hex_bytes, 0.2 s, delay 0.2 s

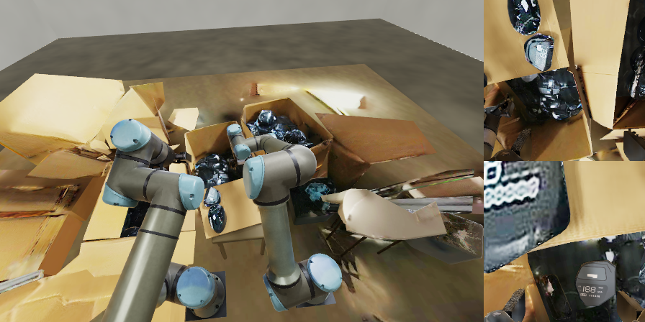R -21 923 748, 12 99 -5, -98 11 -17, 87. L -274 543 476, -4 87 48, -100 0 -8, 87. Camera 1306, -2 75 66, 100 3 0

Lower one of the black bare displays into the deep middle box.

8807EC7AF7CE7B97CC015800800800800800800000
